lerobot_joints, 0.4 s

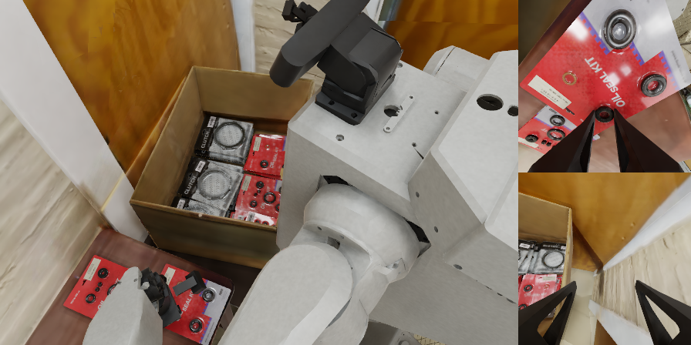R joints 2 -5 -33 130 55 -38 83, 469 -430 212, 78 3 -63, 33 -87 37, 89. L joints 60 91 -101 -136 -16 27 59, 264 330 47, 0 -1 -100, -92 39 0, 28. Camera -14 342 979, 31 -40 -86, -79 -61 0
{"right_j1.pos": 2.4, "right_j2.pos": -4.6, "right_j3.pos": -33.4, "right_j4.pos": 130.4, "right_j5.pos": 55.3, "right_j6.pos": -38.3, "right_j7.pos": 82.9, "right_grip.pos": 99, "left_j1.pos": 60.4, "left_j2.pos": 90.6, "left_j3.pos": -100.7, "left_j4.pos": -135.8, "left_j5.pos": -16.3, "left_j6.pos": 26.6, "left_j7.pos": 59.0, "left_grip.pos": 31}

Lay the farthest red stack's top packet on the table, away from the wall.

{"right_j1.pos": 2.4, "right_j2.pos": -4.6, "right_j3.pos": -33.4, "right_j4.pos": 130.4, "right_j5.pos": 55.3, "right_j6.pos": -38.3, "right_j7.pos": 82.9, "right_grip.pos": 99, "left_j1.pos": 59.1, "left_j2.pos": 89.1, "left_j3.pos": -101.9, "left_j4.pos": -134.2, "left_j5.pos": -16.9, "left_j6.pos": 26.9, "left_j7.pos": 56.4, "left_grip.pos": 0}
